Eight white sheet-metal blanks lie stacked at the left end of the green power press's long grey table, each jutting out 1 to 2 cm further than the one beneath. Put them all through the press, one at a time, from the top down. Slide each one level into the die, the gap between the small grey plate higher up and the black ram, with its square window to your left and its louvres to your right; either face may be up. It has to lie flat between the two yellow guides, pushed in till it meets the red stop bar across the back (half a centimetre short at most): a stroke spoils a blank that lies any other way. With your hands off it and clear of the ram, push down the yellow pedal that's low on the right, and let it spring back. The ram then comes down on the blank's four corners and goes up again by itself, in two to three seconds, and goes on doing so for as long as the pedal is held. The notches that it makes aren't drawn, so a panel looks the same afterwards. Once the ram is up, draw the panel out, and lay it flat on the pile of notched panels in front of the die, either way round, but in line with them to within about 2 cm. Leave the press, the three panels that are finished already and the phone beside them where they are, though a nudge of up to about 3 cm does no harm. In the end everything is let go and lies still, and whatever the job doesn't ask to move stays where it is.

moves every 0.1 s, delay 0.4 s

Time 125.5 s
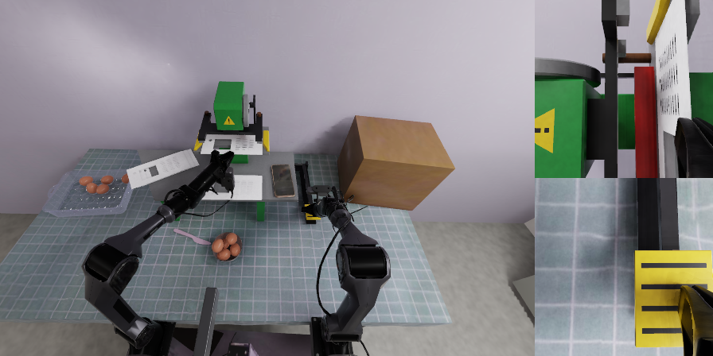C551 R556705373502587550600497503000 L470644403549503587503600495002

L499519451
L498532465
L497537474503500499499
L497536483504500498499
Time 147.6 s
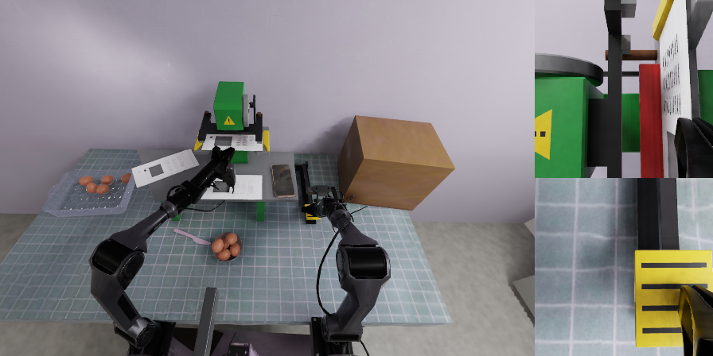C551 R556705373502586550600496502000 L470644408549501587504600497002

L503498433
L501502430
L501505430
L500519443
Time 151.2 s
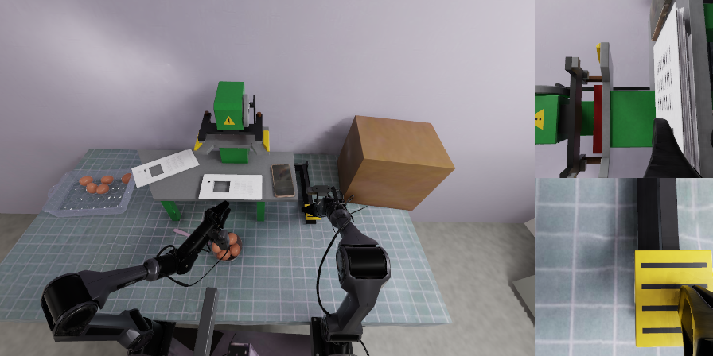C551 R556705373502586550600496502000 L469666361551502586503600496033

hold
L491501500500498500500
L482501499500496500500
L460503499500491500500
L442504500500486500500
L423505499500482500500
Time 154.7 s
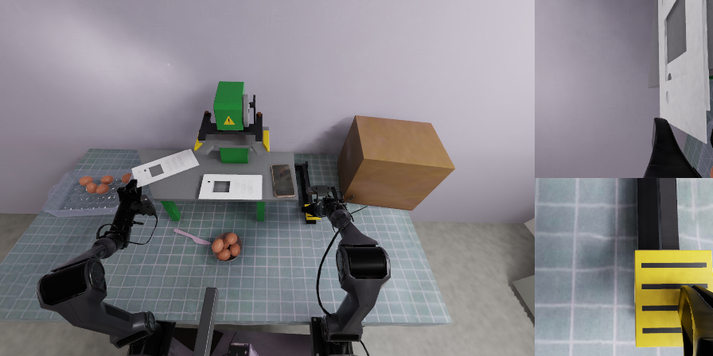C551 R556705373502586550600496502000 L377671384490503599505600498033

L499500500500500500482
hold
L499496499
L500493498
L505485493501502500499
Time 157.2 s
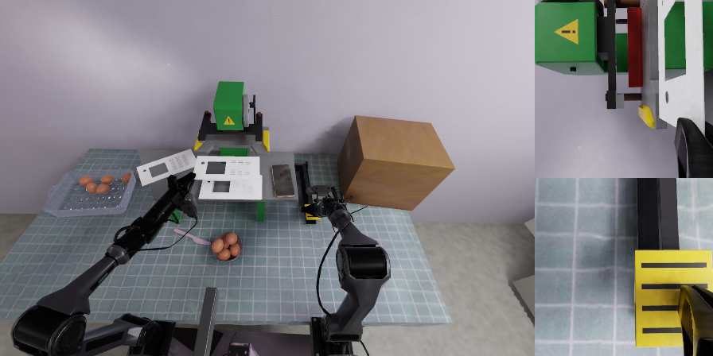C551 R556705373502586550600496502000 L440645377540504592503600495002

L504490498503501498499
L503491498503501499499
L502492498
L501494499
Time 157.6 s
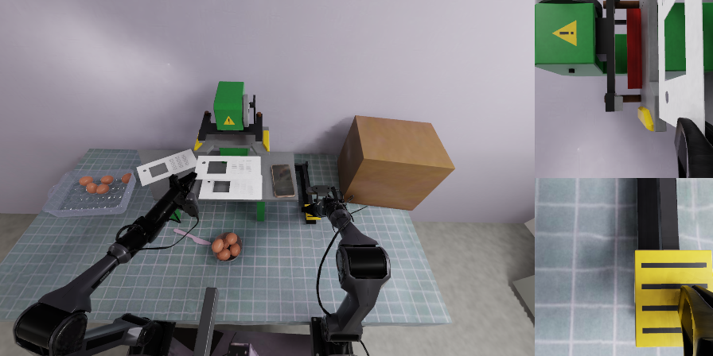C551 R556705373502586550600496502000 L441645378540504592503600495002

L501495499
L501497499
hold
hold
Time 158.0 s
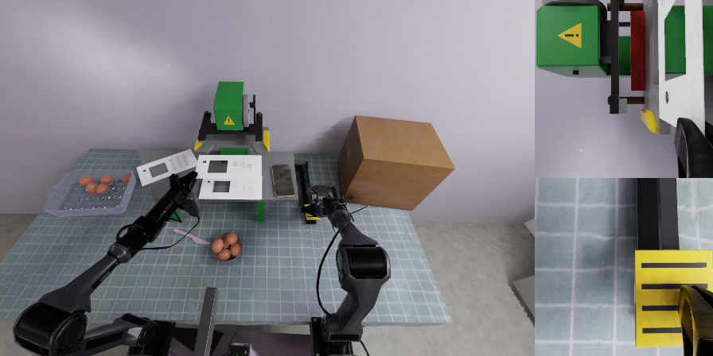C551 R556705373502586550600496502000 L442644378540502592504600496002

hold
hold
L500500504
L499501508
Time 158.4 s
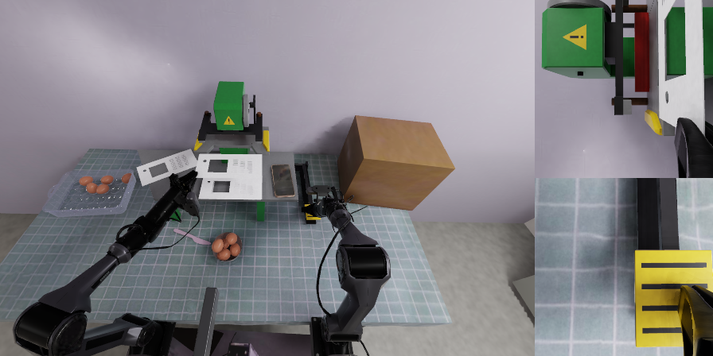C551 R556705373502586550600496502000 L442643378540501591504600497002

L499502518
L498506526
L497508530498500500499
L497508531
L498507530
L498506529
L497506528
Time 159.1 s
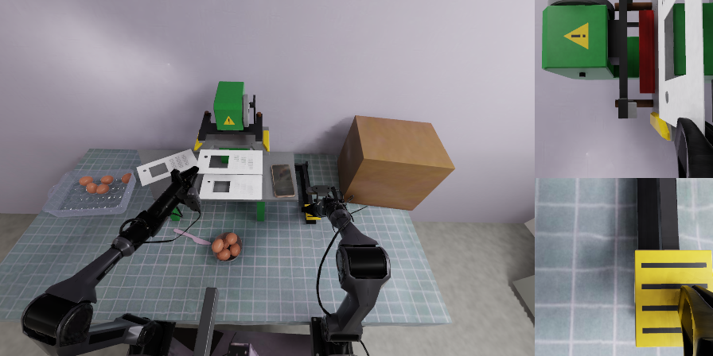C551 R556705373502586550600496502000 L442642383541500591504600499002

L497505527
L496505527
L496505526
L496505521
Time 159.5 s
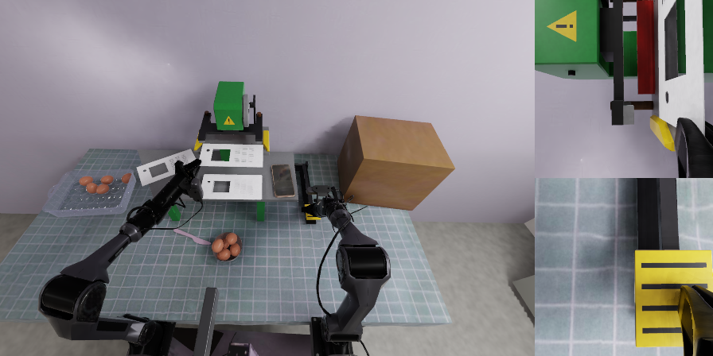C551 R556705373502586550600496502000 L442643392541500591503600498002

L496506516497499499499
L496506510497499499499
L495507506497499500499
L495508504497499500532
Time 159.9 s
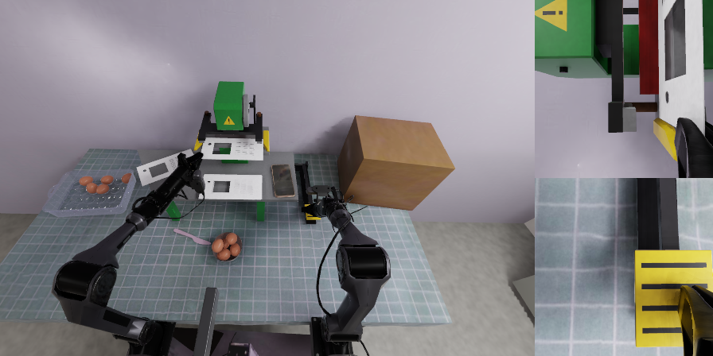C551 R556705373502586550600496502000 L442643400542500591503600499002

L495508504497499500532
L495509504497498500521
L495510503497498501500
L502511502497499502500
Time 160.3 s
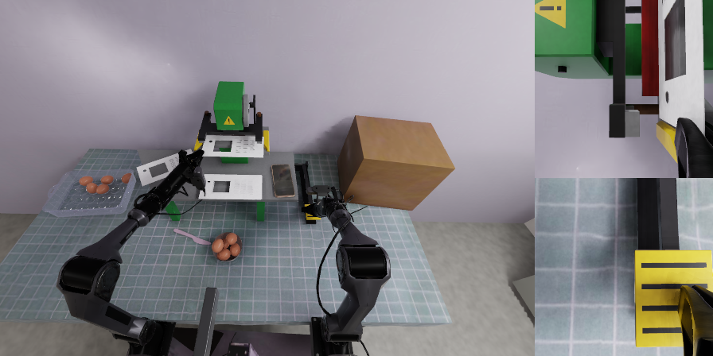C551 R556705373502586550600496502000 L443643403542499591504600499007

L508511501497500501500
L524509499497501501500
L538507498497503501500
L548505499497503501500
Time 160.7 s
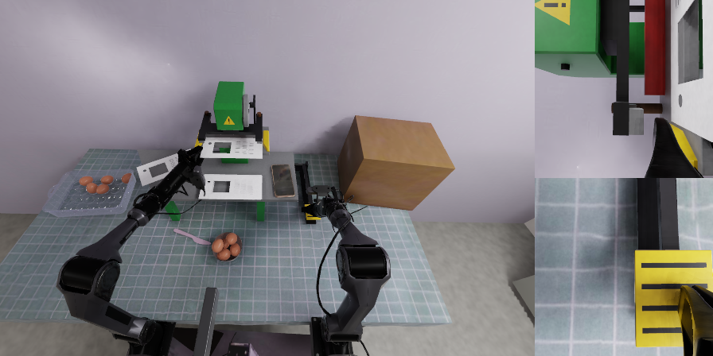C551 R556705373502586550600496502000 L442642403542499591505600499032

L550504501498503501500
L548505502498503501500
L545506503498502501500
L533506502
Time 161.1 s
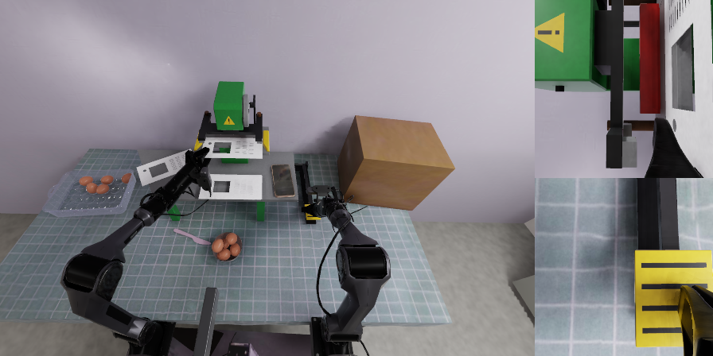C551 R556705373502586550600496502000 L451643403544500590505600498032

L522506501
L511505500
L505505500
L504505500498501501468
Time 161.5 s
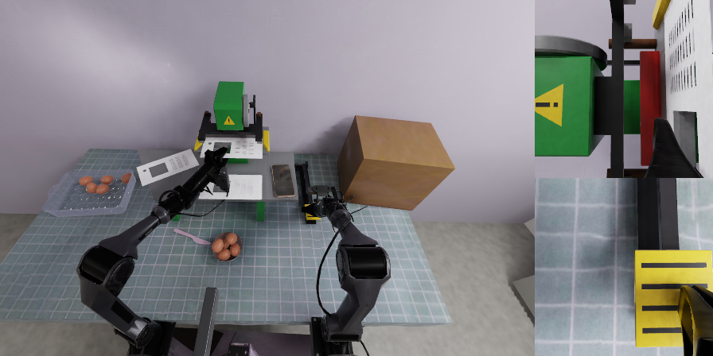C551 R556705373502586550600496502000 L466643403548500588504600497032

L504505500498501501468
L503505500498501501483
L503503499
L502500503
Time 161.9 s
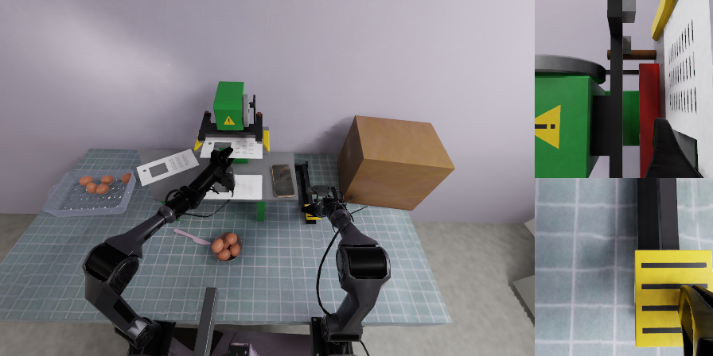C551 R556705373502586550600496502000 L469643403547500588504600497025

L502500508
L502499517
L502500524
L502500521
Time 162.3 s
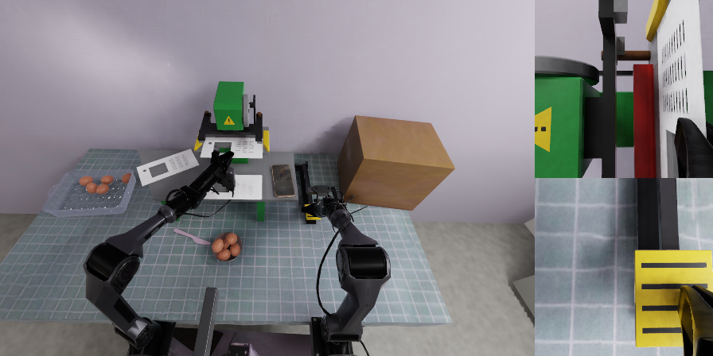C551 R556705373502586550600496502000 L470645404548502588504600495002

L502500516
L502500508
L502500503
L502500502500500500532
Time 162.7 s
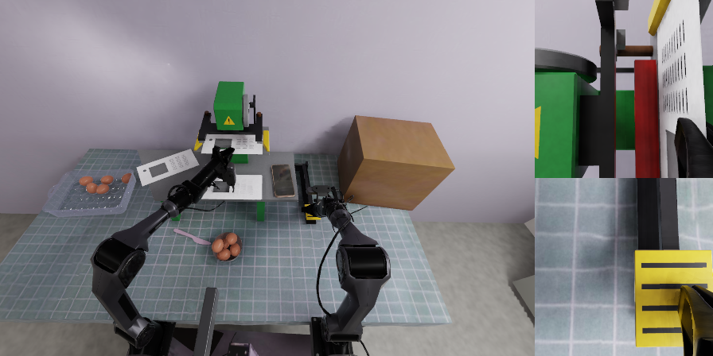C551 R556705373502586550600496502000 L470645410548503588504600495002

L502500502501500500532
L501501493500500501521
L500502483
L499502464
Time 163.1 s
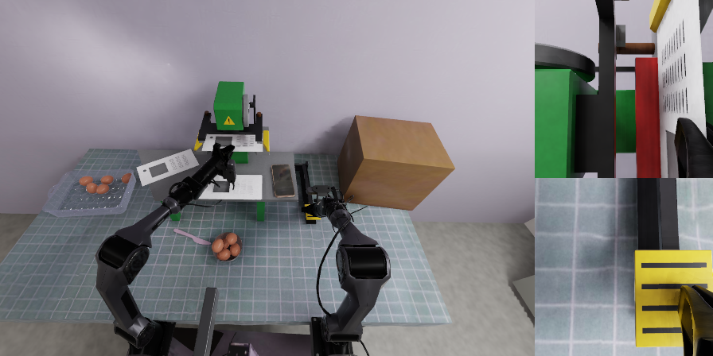C551 R556705373502586550600496502000 L470645412548503588504600495007

L497499450
L497495452
L496494462
L496495478
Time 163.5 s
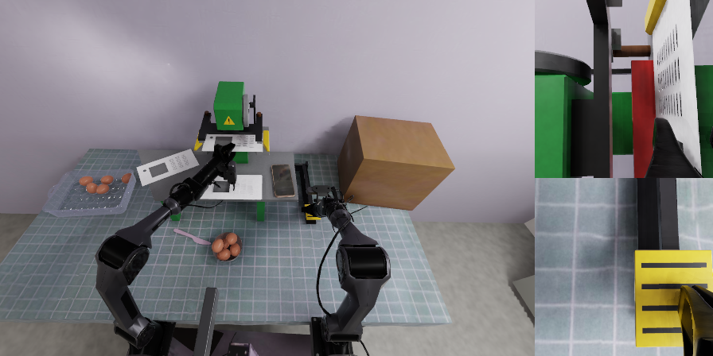C551 R556705373502586550600496502000 L470646411548504588502600495032

L497497488
L497498494
L497499495
L497499496
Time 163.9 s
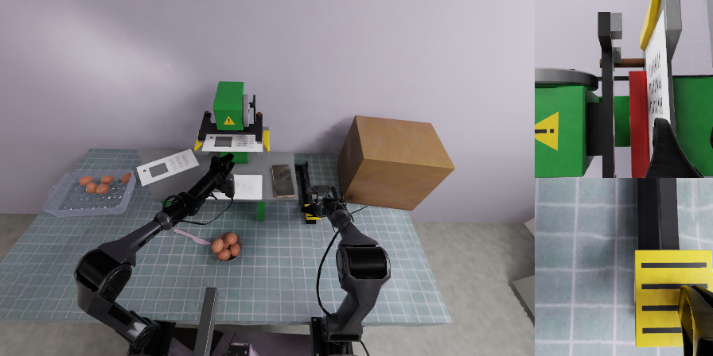C551 R556705373502586550600496502000 L470646397549504587502600494032

L498498496
L498498497
L499499498
hold
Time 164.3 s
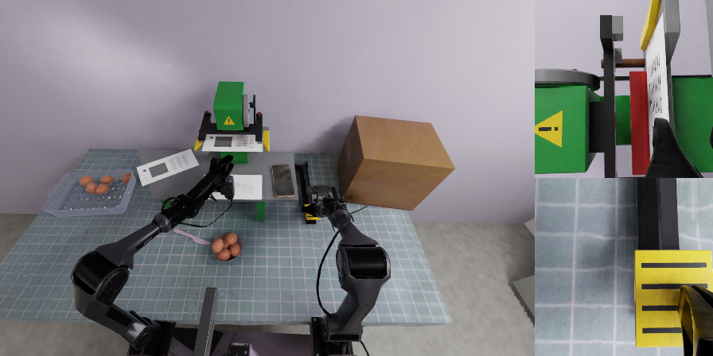C551 R556705373502586550600496502000 L470645395548504587502600495032

hold
hold
hold
hold
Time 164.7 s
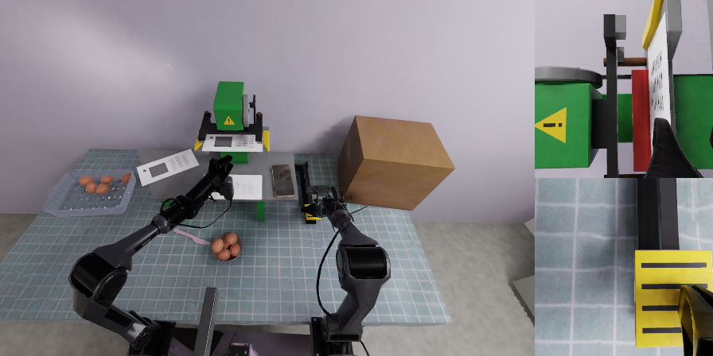C551 R556705373502586550600496502000 L470645394548503588503600495032

R500511500
R500522500
R500530500
R499536499
R499535497
R499539492495500500500
R499535488493500500500
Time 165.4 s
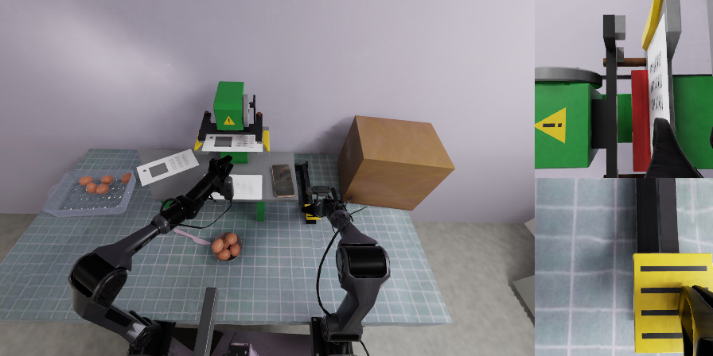C551 R556706374502585552600496502000 L470645394548503588503600495032

R499531486492500500500
R499513485492500500500
R499497485492500500500
R499488485492500501500
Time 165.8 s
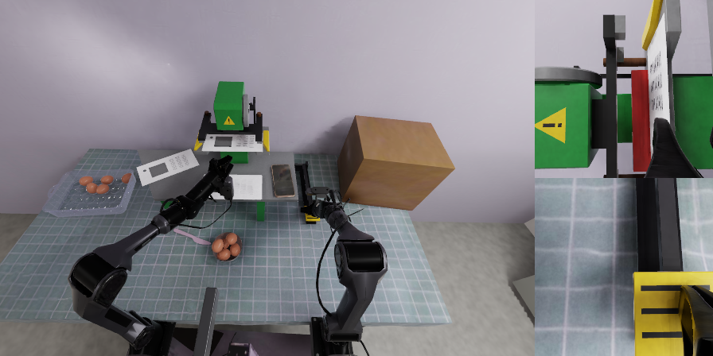C551 R556709377502582557600496502000 L470645394548503588503600495032

R499478489494500500500
R500481497
R501489499
R501498499
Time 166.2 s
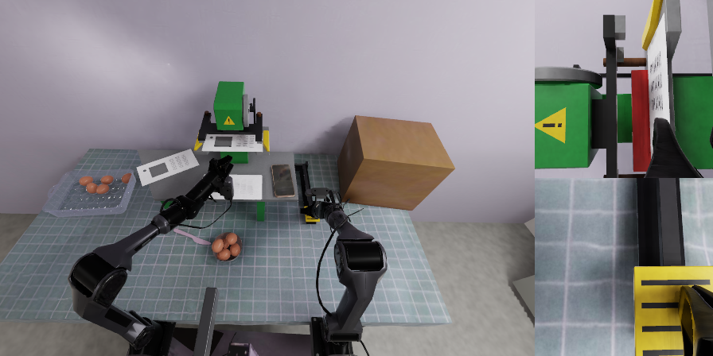C551 R556710375502585553600496502000 L470645394548503588503600495032

hold
R501512500
R501524500
R501533500
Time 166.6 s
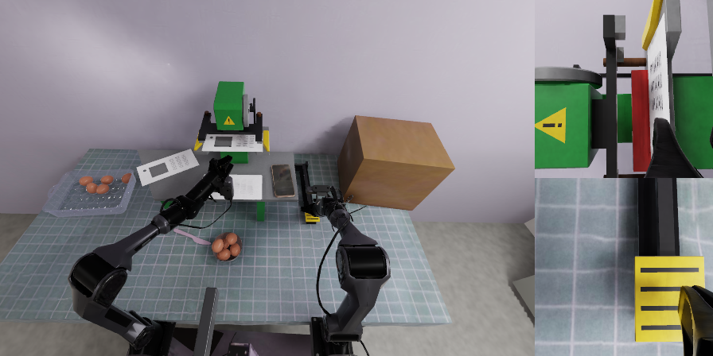C551 R556705373502586550600496502000 L470645394548503588503600495032

R500540498
R499535498
R499530498
R499527494497500501500
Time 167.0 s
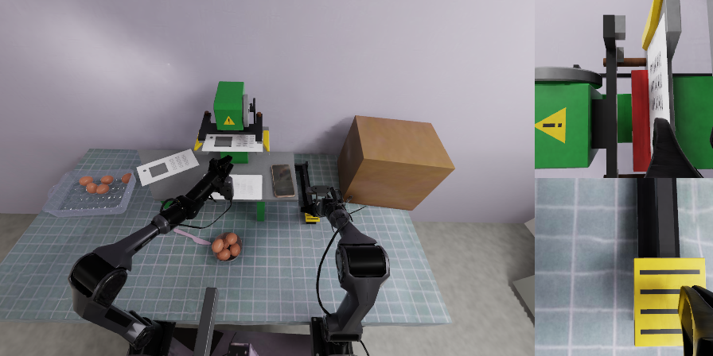C551 R556707374503586551600496502000 L470645394548503588503600495032

R499526490495500501500
R499508487494500500500
R500490486493500500500
R500483485492500500500
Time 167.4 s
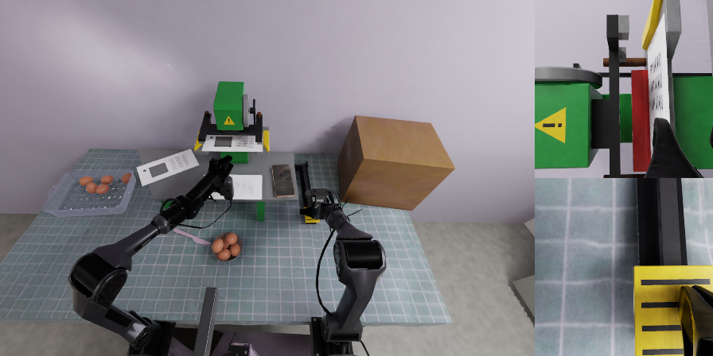C551 R556712376503583555600496501000 L470645394548503588503600495032

R500482486492500500500
R501494487493500500500
R502496495
R502498499
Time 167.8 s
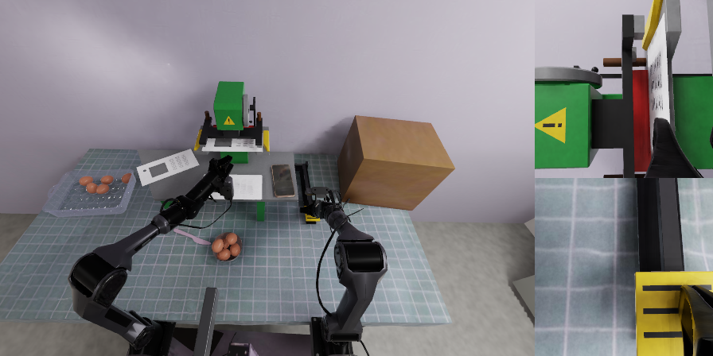C551 R556708377502582557600496502000 L470645394548503588503600495032

R502499500
R502499500
R502499500
R502499500
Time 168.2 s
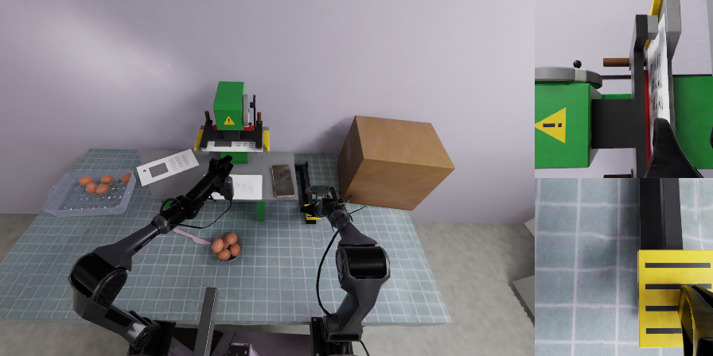C551 R555705373502586550600496503000 L470645394548503588503600495032

R502499500
hold
hold
hold
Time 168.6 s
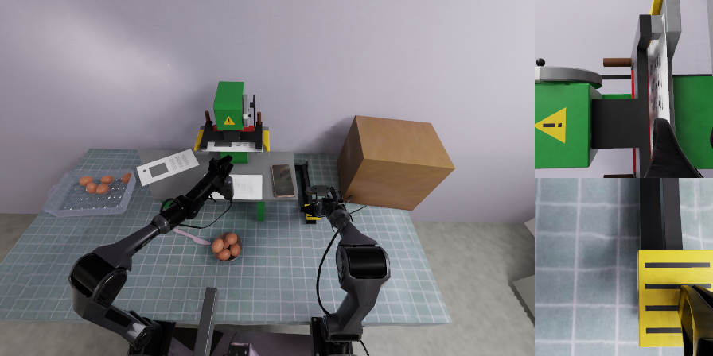C551 R555705373502586550600496503000 L470645394548503588503600495032

hold
hold
hold
hold
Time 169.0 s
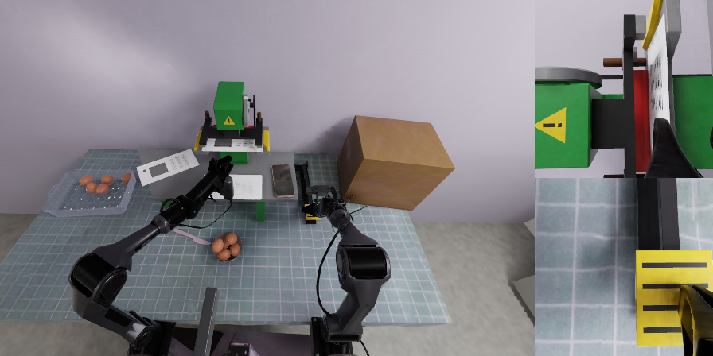C551 R556705373502586550600496502000 L470645394548503588503600495032

hold
hold
hold
hold
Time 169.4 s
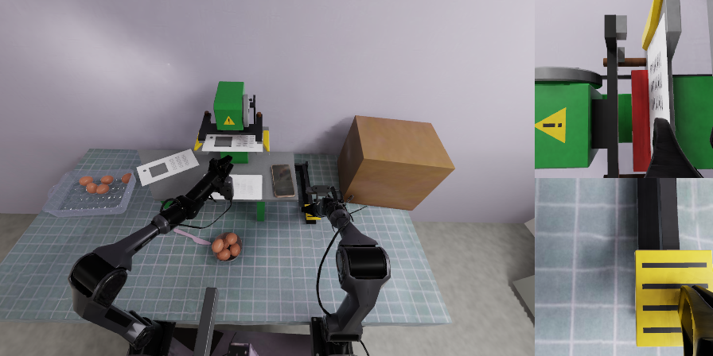C551 R556705373502586550600496502000 L470645394548503588503600495032

L499500505
L499499511
L498499524
L496500535
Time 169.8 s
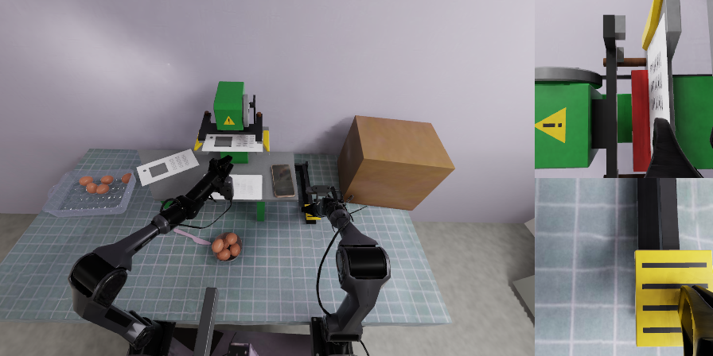C551 R556705373502586550600496502000 L470645394548503588503600495032

L497505537
L499507534
L501507524
L501506517
L499506510
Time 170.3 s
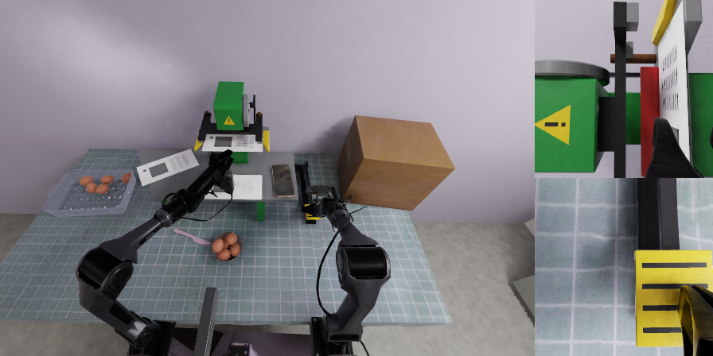C551 R556705373502586550600496502000 L469643401548501588504600497032

L498505508
L497506506499499501468
L497506506499499501468
L497506506499499501483
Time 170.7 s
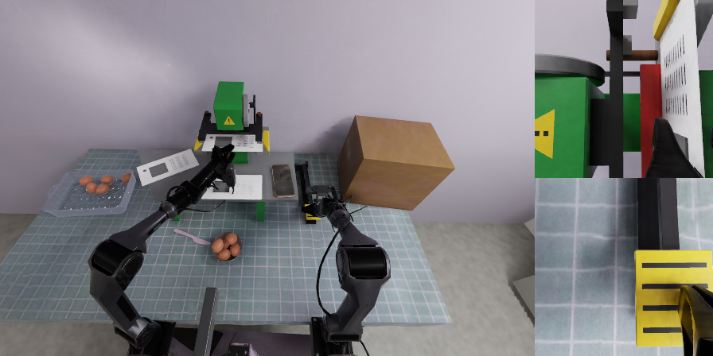C551 R556705373502586550600496502000 L470643407549501587504600496032

L497505505
L498504500
L499503495499500500500
L500502479499501500499
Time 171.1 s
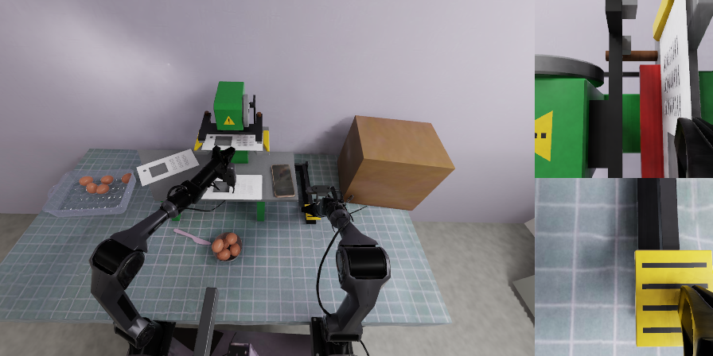C551 R556705373502586550600496502000 L471643408549501587504600496002

L501500462500502500499
L502498443
L503497431
L503501427
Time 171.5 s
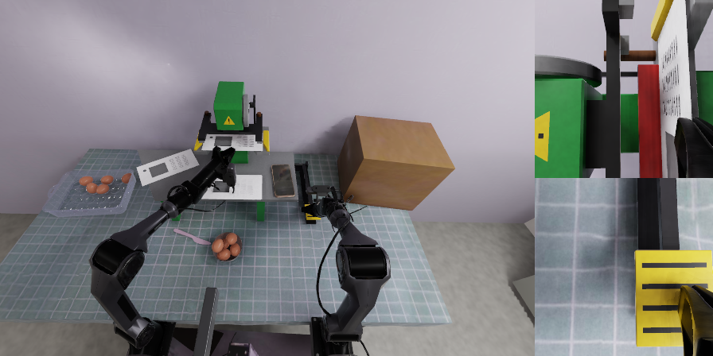C551 R556705373502586550600496502000 L470644408549502587503600496002

L501504429
L500518441
L499531453501500500499
L498540467
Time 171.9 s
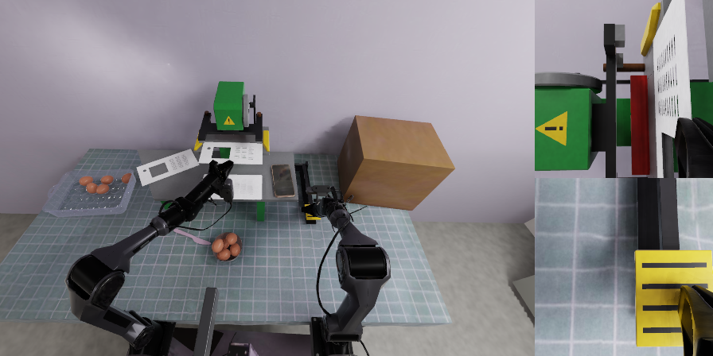C551 R556705373502586550600496502000 L471645389550503586503600495002

L497540476503500498499
L497530485504500497499
L500525492503500497499
L503514498503501498499
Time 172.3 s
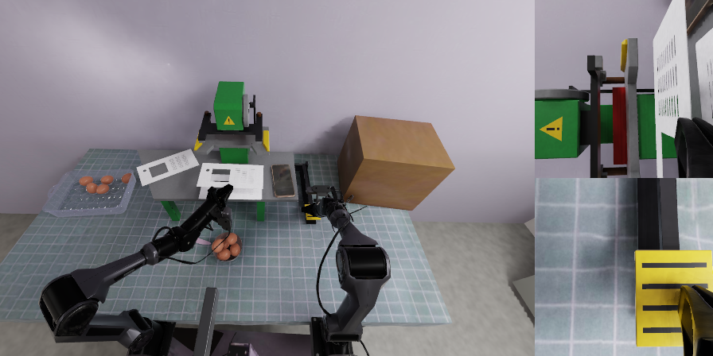C551 R556705373502586550600496502000 L472655370551506586501600493002

L503505503503501498499
L502502509
L501501513
L501499513
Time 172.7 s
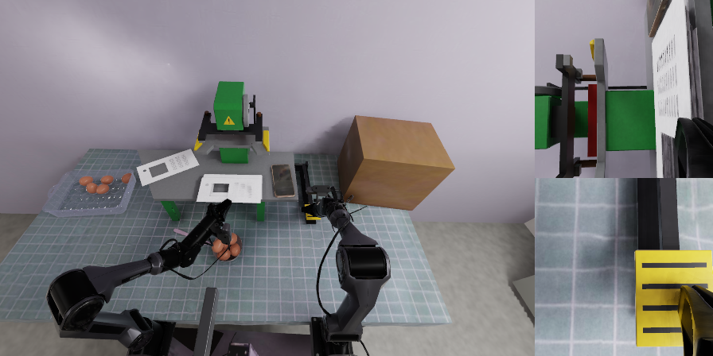C551 R556705373502586550600496502000 L470667365550504586503600493002

L501498511
L501498507
L501498504
L501498502500500500532
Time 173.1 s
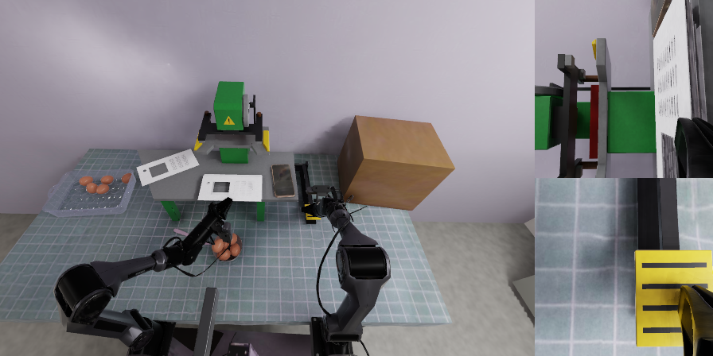C551 R556705373502586550600496502000 L470667368551502586504600496002

L501498502501500500532
L500501496500500501522
L499509490497501502500
L497509480497501502500
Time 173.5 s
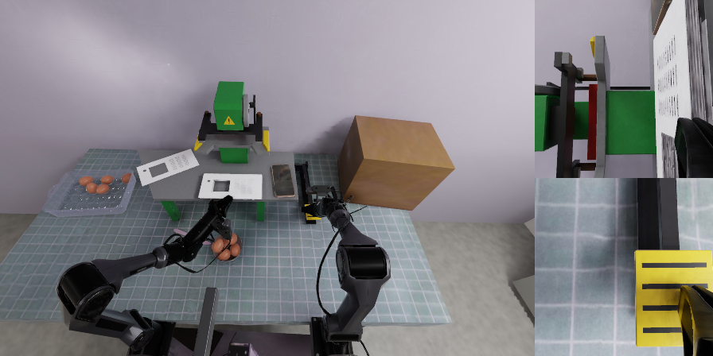C551 R556705373502586550600496502000 L470667370551502586504600495002

L495507471497501502500
L495502473
L495497478
L497497487
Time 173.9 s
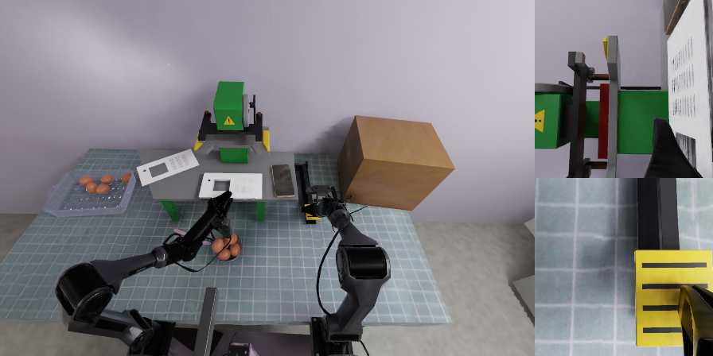C551 R556705373502586550600496502000 L470663370551498586505600499033

L498498492
L499499496
L499499497
L500499497
